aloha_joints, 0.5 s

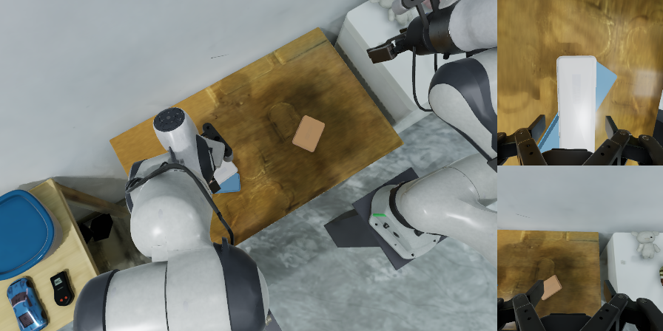R joints -5 -63 -5 -162 -1 126 -10, 352 -353 392, 47 0 -88, 3 -100 2, 87. L joints -36 8 14 -146 -11 142 71, 365 142 58, -22 -2 -97, -97 -11 22, 88. Camera 125 140 1103, 20 -12 -97, -51 -86 0
[-0.629, 0.144, 0.237, -2.556, -0.194, 2.478, 1.243, 1.00, -0.088, -1.099, -0.096, -2.819, -0.018, 2.193, -0.182, 0.99]

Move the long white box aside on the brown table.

[-0.630, 0.154, 0.231, -2.587, -0.211, 2.538, 1.253, 1.00, -0.088, -1.099, -0.096, -2.819, -0.018, 2.193, -0.182, 0.99]
